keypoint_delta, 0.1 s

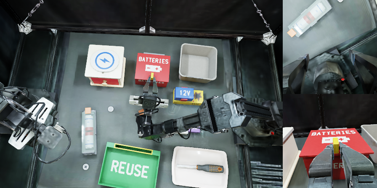R 53 809 319, 12 0 99, 99 0 -12, 10. L -289 702 105, 11 99 -8, -51 -1 -86, 72. Camera 923, 1 95 30, 100 -1 0

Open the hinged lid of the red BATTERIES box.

R499476498510512498490513501 L500500500500500500500500500
